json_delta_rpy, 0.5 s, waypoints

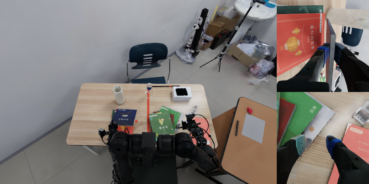R 263 -282 101, 68 15 -72, 22 -97 0, 31. L 203 253 182, 81 15 -57, 58 0 82, 6. Camera -174 41 1218, 53 3 -85, 3 -100 -2

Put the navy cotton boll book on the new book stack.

{"right": {"grip": 0.32}, "left": {"position": {"x": -1.0, "y": 12.6, "z": 9.2}, "rotation": {"roll": 0.5, "pitch": 1.7, "yaw": 0.9}, "grip": 0.00}}
